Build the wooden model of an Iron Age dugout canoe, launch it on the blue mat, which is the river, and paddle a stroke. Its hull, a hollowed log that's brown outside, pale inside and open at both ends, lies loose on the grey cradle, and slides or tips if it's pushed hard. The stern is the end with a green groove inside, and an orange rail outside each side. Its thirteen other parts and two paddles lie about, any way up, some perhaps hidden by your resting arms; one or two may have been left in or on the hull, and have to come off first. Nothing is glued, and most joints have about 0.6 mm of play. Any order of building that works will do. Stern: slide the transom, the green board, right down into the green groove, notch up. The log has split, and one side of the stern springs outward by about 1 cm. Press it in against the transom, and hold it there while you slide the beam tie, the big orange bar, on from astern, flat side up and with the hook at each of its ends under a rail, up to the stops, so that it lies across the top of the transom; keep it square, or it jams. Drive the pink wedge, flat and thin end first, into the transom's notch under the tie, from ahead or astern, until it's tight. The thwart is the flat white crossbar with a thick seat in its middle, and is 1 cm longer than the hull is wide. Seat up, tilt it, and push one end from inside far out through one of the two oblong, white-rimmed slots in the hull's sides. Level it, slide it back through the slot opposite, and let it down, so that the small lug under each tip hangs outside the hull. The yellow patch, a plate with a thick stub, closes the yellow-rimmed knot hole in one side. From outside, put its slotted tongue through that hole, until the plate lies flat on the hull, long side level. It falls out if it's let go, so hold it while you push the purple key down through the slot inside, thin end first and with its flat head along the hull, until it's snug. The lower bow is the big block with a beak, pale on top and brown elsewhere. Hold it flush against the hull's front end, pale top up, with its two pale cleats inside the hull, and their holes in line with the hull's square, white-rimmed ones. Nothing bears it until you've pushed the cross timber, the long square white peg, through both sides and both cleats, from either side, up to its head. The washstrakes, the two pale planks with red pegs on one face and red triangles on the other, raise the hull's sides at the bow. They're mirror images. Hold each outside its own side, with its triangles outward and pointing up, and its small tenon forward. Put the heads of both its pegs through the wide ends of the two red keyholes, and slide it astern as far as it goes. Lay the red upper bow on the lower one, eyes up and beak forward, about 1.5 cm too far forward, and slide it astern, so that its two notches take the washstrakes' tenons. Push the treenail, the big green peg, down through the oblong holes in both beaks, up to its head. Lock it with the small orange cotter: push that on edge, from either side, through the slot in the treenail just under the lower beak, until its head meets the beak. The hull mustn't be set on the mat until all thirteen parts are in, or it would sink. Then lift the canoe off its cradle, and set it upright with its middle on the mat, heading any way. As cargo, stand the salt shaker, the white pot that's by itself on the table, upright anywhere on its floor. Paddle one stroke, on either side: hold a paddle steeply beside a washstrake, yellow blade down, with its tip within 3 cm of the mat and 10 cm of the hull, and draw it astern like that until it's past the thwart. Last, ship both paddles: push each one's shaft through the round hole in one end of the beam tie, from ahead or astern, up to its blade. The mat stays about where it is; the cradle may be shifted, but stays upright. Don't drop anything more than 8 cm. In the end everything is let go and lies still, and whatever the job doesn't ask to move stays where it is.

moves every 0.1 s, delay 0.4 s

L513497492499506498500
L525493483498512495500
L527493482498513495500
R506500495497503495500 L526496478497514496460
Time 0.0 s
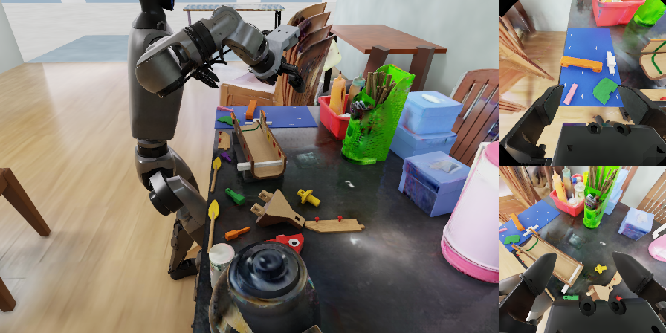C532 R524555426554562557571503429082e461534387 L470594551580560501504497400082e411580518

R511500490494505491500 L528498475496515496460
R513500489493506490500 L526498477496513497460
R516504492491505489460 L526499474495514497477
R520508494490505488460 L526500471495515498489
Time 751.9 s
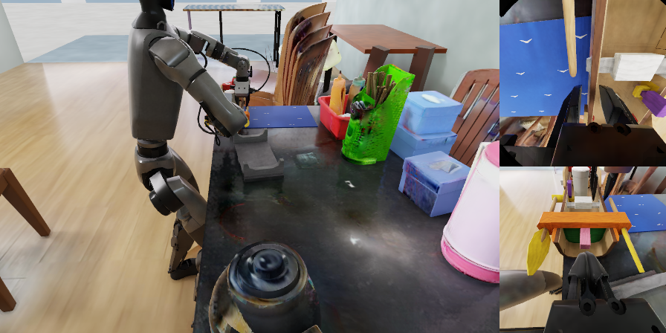C532 R480613500502548588600501497000e490572420 L492616543499600501400499501026e453551538

L499500500500499500487
L500499500500499500493
L500499500500500500493
L500499500500500500493
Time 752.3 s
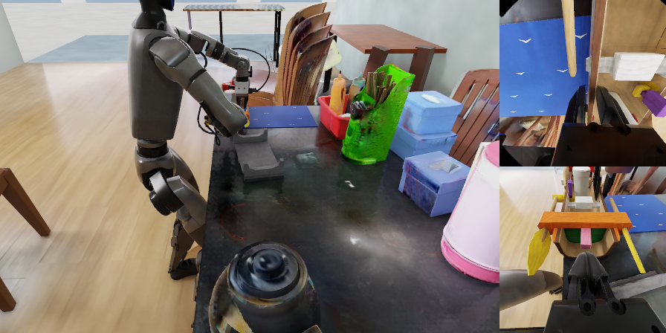C532 R480613501502548587600501497000e490572421 L492616543499600502400499502011e453551538

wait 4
R501500501
R502500503
R503500504
R502500503
R502499503
R502498503
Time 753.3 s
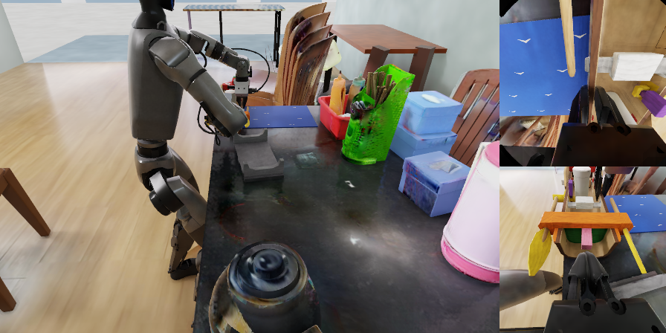C532 R480613501502548587600501498000e490573421 L492616543500600502400500501008e453551538

R502498504
R502498504501500500500
R502497505 L501500500
R502495506502501500500 L501500499
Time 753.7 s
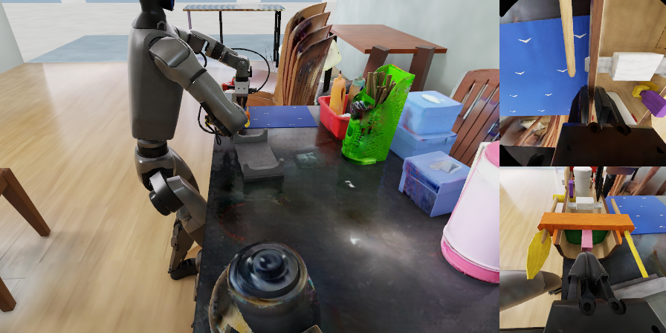C532 R480613502501548587600500499000e490573422 L492616543500600502400500501008e453551538

R501493507503501501500 L501501496499501500493
R501492507504501501500 L502501493498501500493
R501491507504500501500 L502501491497502500493
R501489508505500501500 L503502488496502500493
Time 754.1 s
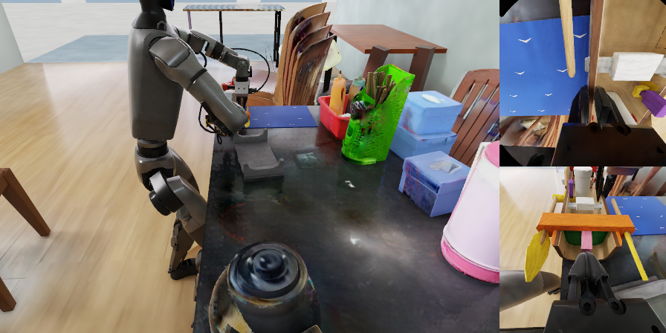C532 R480613503501549587600499499000e491573422 L492616543500600502400500501008e453551538

R501490508505501501500 L503502489496502500493
R501490508504501501500 L503502489496502500493
R501490508504501501500 L502502489497502499493
R500490507504500501500 L502502489497502499493
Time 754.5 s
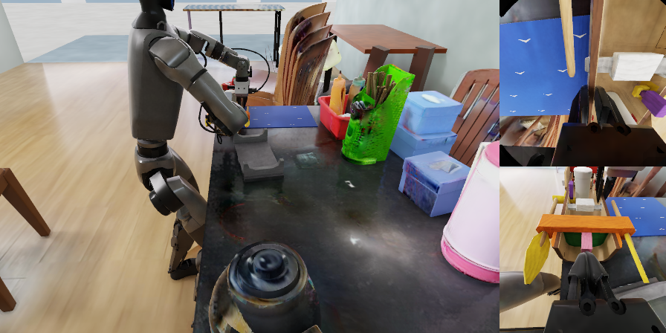C532 R480613503501548587600499499000e491573423 L492616543500600502400500501008e453551538

R500490507504500501500 L502502489497502500493
R500490507504500501500 L502502489497502500493
R500490507504501501500 L502502489496502500493
R500490507505501501500 L502502489496503500493
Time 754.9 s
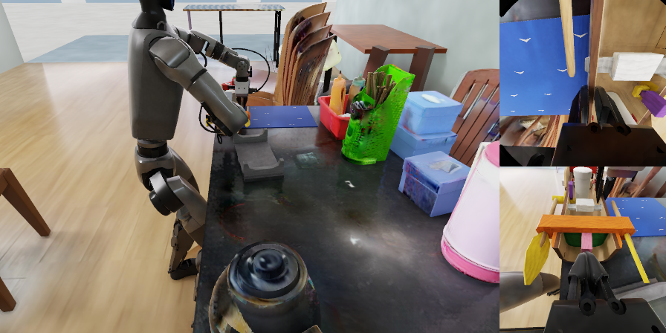C532 R480613503501548587600499499000e491573423 L492616544500600502400500501008e453551538

R500490507505500501500 L502502489496503500493
R500490507504500501500 L502502489497502500493
R500490507504501501500 L502502489497502500493
R500490507504501501500 L502502489497502500493
R500493505503500501500 L502501492498502500493
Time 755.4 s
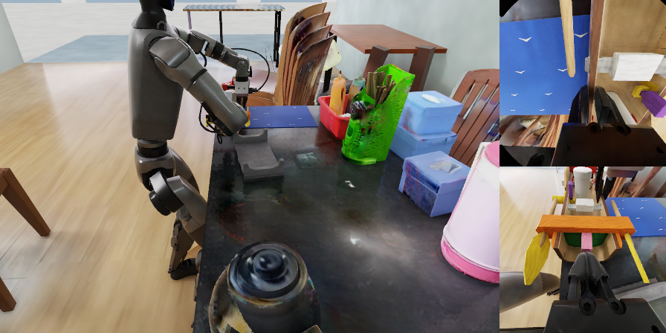C532 R480613503501548587600499499000e491573423 L492616544500600502400500501008e452551538

R501495503 L501501495
R501497501502500502500 L500500498499501500493
R502499499501501502500 L500500501500500500493
R501499491
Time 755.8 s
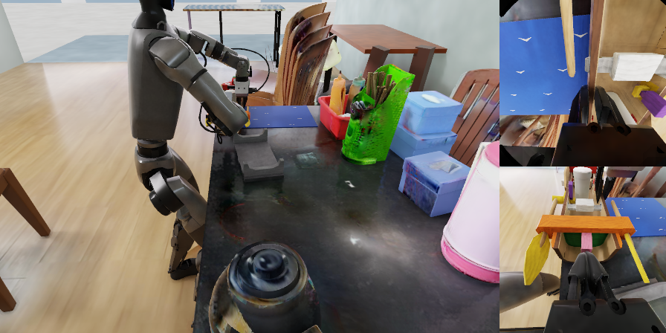C532 R480613503501548587600499499000e491573423 L492616544500600502400500500008e452551538

R501499485
R499492481 L500500499500500500515
R498486482 L500500499500500500515
R497481483 L500493499500501500512
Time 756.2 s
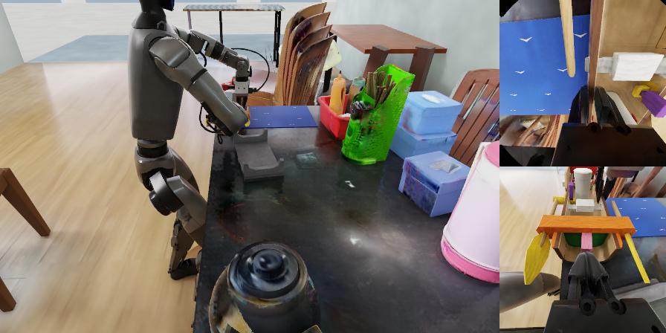C532 R480613503500548588600500500000e491573423 L492616544500600502400500501008e452551538

R497481483 L501485498
R497481483500500501540 L500480498
R497481483500500501540 L500480496
R498480483500500501530 L500478495
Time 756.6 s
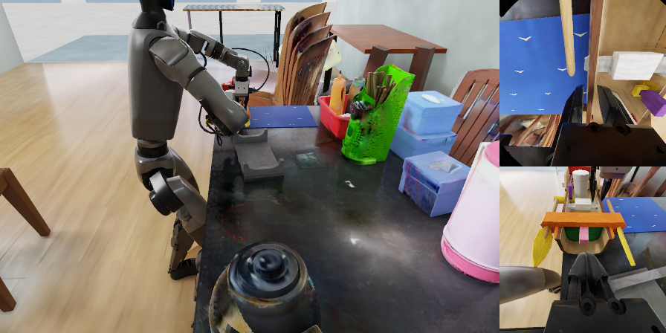C532 R481610497501547588600500499000e491569417 L492616544500600502400500501021e452550538

R498480483501501502511 L500475494
R499480483 L500473493
R498479484 L500472493
R498486490 L500474493
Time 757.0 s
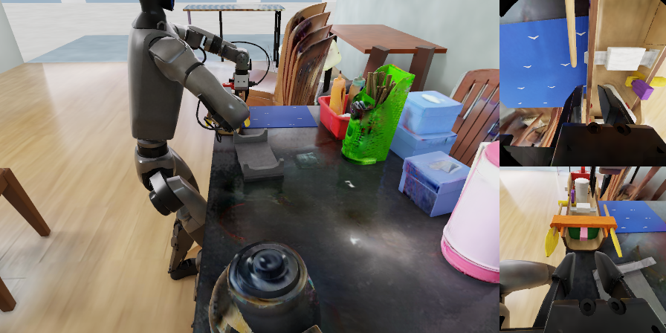C532 R480604491501548588600499500034e491564411 L492609544500600503400500501021e451546540

R497492496 L500478494
R498498499 L500483494
L501490496
L501491496
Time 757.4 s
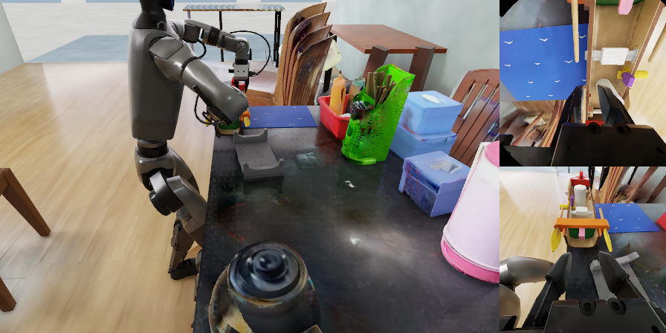C532 R481598485502548588600499499040e491557405 L492599543500600503400500501021e449542541

L501491497
L501490497
L501491497
L501491497
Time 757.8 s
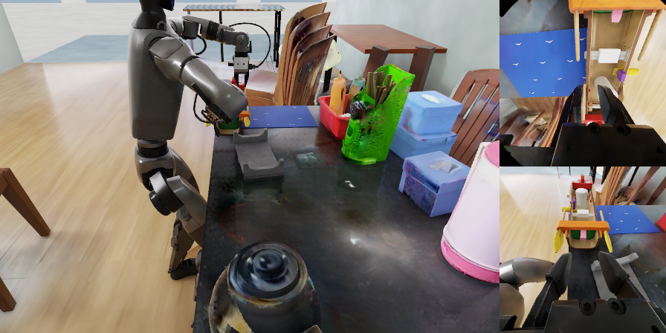C532 R480597485501547588600500499040e491556404 L492594542500600503400500501021e448539541

L501491497
L501493497e502491499
L502496497e502492499
L500501498
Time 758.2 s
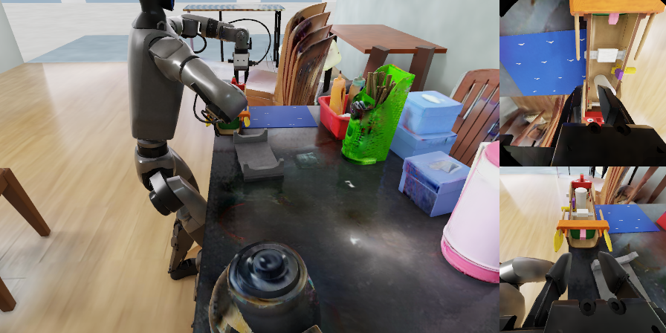C532 R480597484501547588600501499040e490556404 L492591542500600503400500501021e448538541

L498504498
L500502498
L501502498
L501501498
